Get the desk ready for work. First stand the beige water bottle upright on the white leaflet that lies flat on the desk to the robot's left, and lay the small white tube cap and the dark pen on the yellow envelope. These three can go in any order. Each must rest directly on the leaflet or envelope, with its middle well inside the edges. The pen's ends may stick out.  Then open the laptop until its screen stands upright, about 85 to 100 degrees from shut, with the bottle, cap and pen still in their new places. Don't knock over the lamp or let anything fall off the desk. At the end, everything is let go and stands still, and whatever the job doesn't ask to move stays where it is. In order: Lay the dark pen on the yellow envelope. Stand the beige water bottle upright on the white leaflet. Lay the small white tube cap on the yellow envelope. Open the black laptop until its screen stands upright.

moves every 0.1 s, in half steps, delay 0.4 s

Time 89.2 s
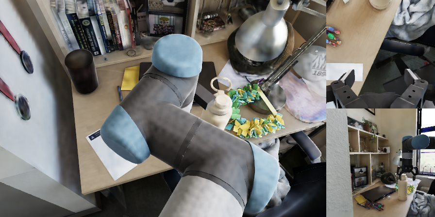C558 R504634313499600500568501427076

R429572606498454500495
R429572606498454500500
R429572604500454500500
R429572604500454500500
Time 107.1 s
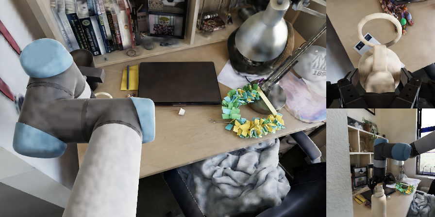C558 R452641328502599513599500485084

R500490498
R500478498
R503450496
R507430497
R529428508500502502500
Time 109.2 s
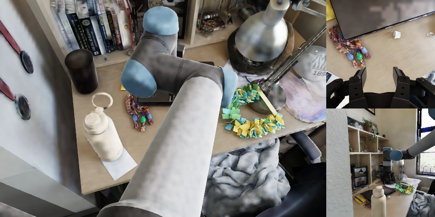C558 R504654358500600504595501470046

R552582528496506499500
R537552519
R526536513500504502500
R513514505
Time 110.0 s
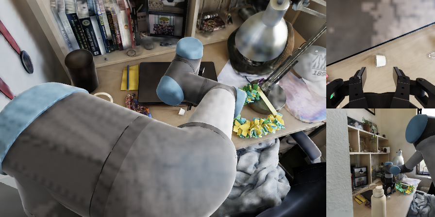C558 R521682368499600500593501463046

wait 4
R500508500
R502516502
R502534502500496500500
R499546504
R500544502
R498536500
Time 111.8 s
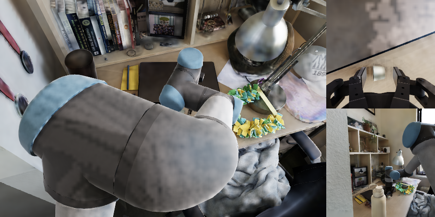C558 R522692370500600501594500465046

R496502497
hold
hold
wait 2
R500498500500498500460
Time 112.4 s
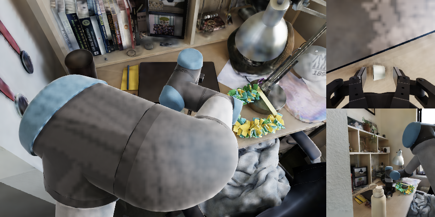C558 R522693369499600500594501465046

R500498500500498500460
R500498500500498500460
R500498502500500500471
R500488502500500500481
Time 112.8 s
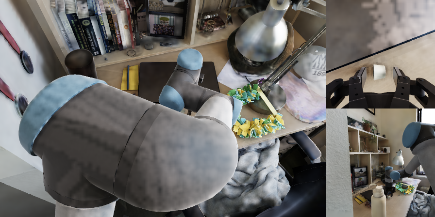C558 R521693369499600500594501465045

R500478502500500500481
R497454506500502500481
R494434511500506498490
R474430530500518498490
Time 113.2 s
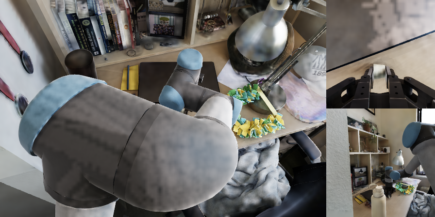C558 R521692369499600500594501465019

R456442547500528498490
R431460572502544500490
R416472586502552500490
R404484596500560500490
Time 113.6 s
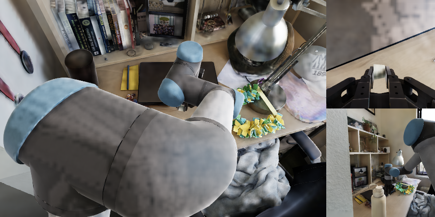C558 R520683370500600499592500461019

R402488595500562500490
R400496597500564500490
R400500597500562500490
R399510599498562500490
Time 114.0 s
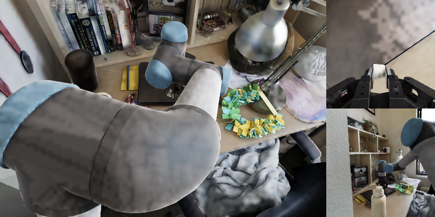C558 R505676385500600500576501435019

R402516597498562500490
R407520592500558500490
R414520585500554500490
R435532563500540500490
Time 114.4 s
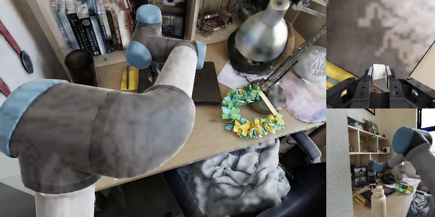C558 R486675403500600500544500410019

R452544546500530500490
R477544522500514500490
R489536512500506500490
R500522502
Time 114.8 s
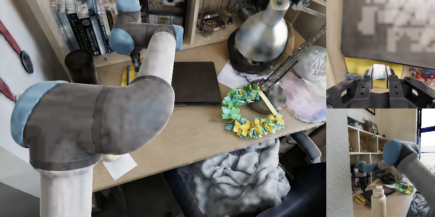C558 R470678419500600501510501400019

R500514502
R500508500
R500508500
R500506500
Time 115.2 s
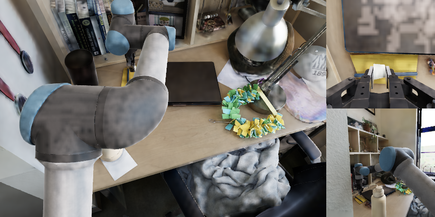C558 R468684421500600501504501400019

R500506500
R500504500
hold
hold
hold
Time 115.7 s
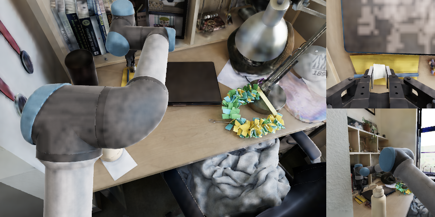C558 R467685422500600501504501400019

R498508500
R496514499
R496522499
R496524499
R498524498
R498520498
R498514498498502500518
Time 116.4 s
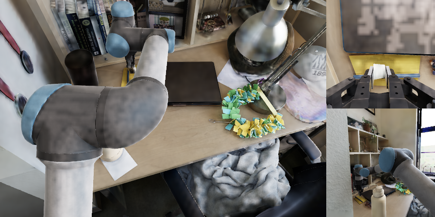C558 R467687422500600501504501400019

R498508498498502500518
R500502498498500500518
R500500498500500500511
hold
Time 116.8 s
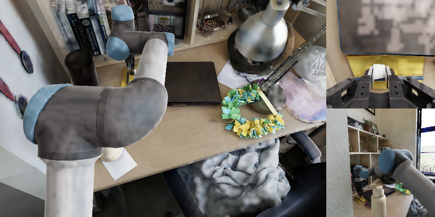C558 R467690422500600501504501400019

hold
hold
hold
hold
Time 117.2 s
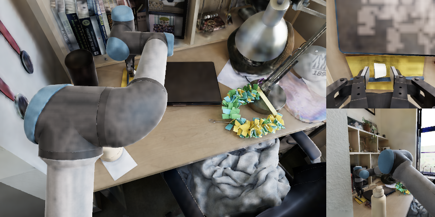C558 R466691421500600500503500400037

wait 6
R500488500
R500478500
R505448497502500500500
R509426494506500501500
R528420473520500500540
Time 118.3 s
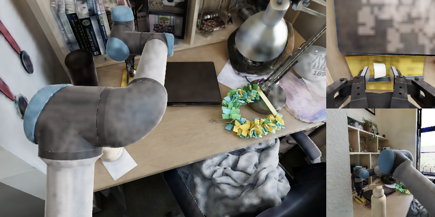C558 R466690421500600500503500400037

R545434456531500500540
R568456434545502500540
R578470425553502502534
R584486414558502503522
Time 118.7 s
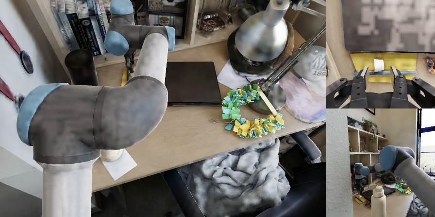C558 R468681420500600503503503400037

R583490416559502501510
R585500417557502501500
R583506416557502501500
R581512418555500502500
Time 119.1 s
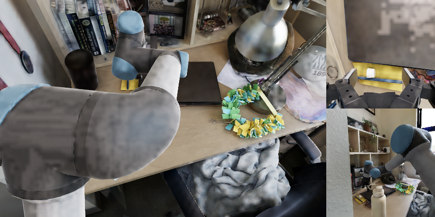C558 R481673406499593536503536407085

R579516417555500502500
R569524430546502503500
R558530440538502501500
R533534466520502502500
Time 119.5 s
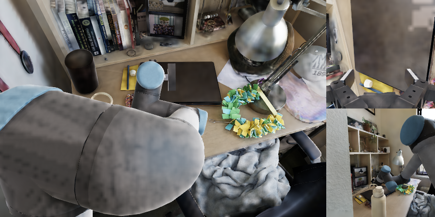C558 R496673391499573568501568427085

R518538481508500502500
R503528494
R503518496
R500508498
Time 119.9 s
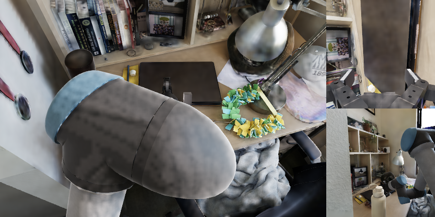C558 R506675381499555584501584445085

R500508498
R500508498
R500506498
hold
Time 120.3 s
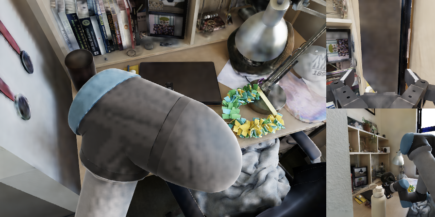C558 R507679380499553585500585447085

hold
hold
hold
R501506506
R499510514
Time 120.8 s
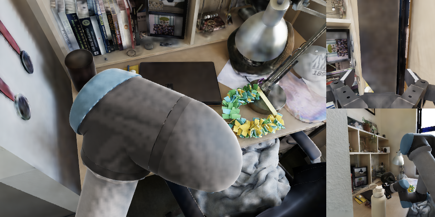C558 R507679380499553585500585447085

R499514524
R499516528
R499512526
R498508522
R498504520
R499504518
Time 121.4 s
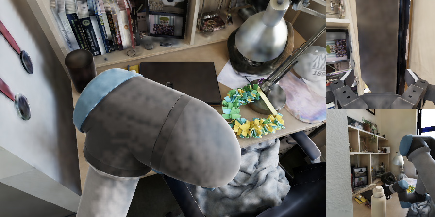C558 R508681382499553585500585447085

R497494514
R497484507
R497470507
R498462508
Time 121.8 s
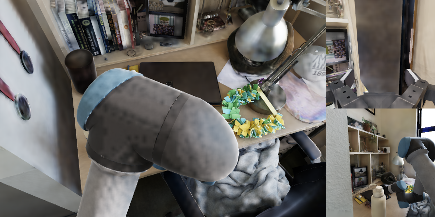C558 R508683386499553585500585447085

R498450512506500499500
R497442516511500498500
R498428522513500498500
R499418528515500499500
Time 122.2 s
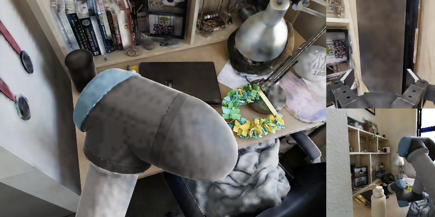C558 R508681387499554584499584446085

R499404536519500498500
R498398544521500498500
R498394553523498498500
R499396559523498498500
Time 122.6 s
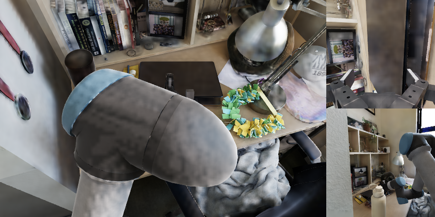C558 R507672389499550587499587450085

R498402563523498498500
R495404566521500498500
R494410572515500499500
R495418577510500500500
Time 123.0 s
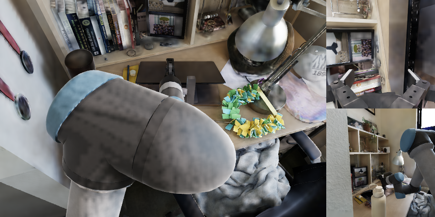C558 R508656397499539592499592461085

R494430582506500499500
R494436584506500499500
R495448591
R494454593506498499500
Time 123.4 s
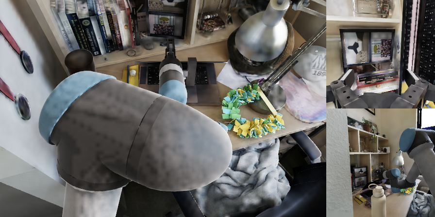C558 R508642410499531595499595469085

R494464593
R495472591
R493482576504500501500
R493486566
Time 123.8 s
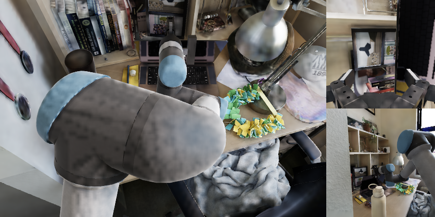C558 R508634423499529596500596471085

R494492550
R494492544
R494494531
R495494527
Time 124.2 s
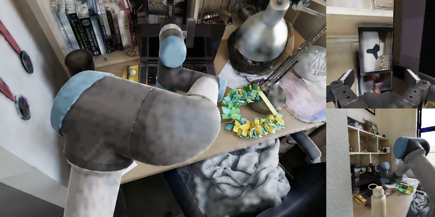C558 R508630439499527596500596473085

R493494517
R494494509
R493494503
R495494503
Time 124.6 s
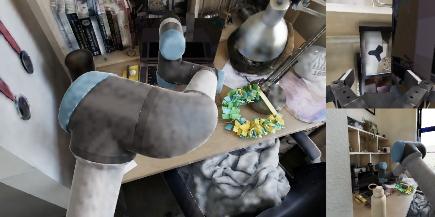C558 R508630446499527596500596473085

R495494503
R496496501
R496498499
hold
hold
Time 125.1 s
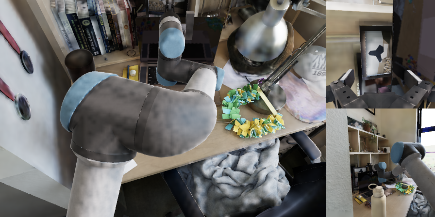C558 R507629447499527596500596473085

hold
R498498489
R496496477
R492490446
R490486423
R490482406
R492482407
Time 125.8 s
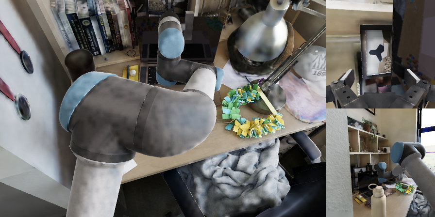C558 R506629446499526596500596474085

R495484430
R499488453
R502492480
R504494489
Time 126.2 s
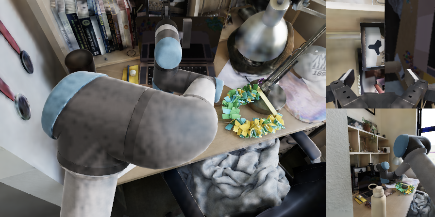C558 R503628431498527596499596473085

R507496497
R507496497
R507496497
R507496497
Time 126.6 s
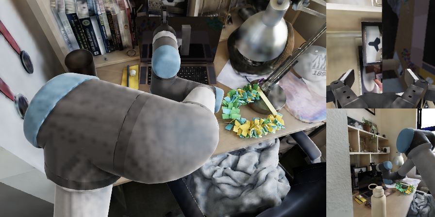C558 R502627425498526596500596474085

R504498499
hold
hold
hold
hold
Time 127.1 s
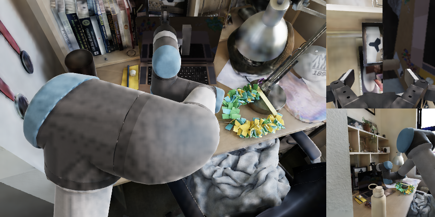C558 R503626425499526596500596474085

hold
hold
hold
hold
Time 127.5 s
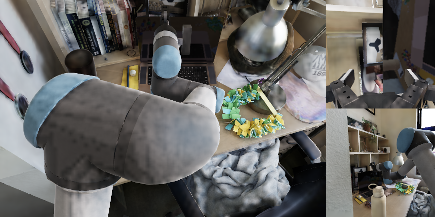C558 R503626425499526596500596474085

hold
hold
hold
hold
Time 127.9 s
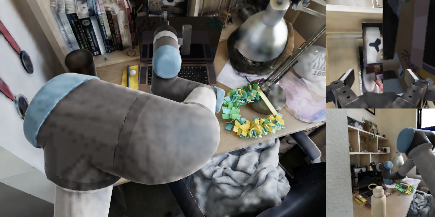C558 R503626425499526596500596474085

hold
hold
hold
hold
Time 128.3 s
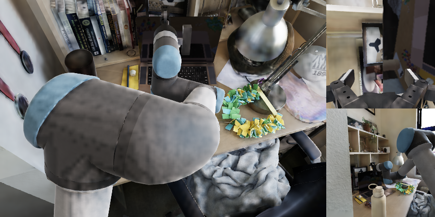C558 R503626425499526596500596474085

done
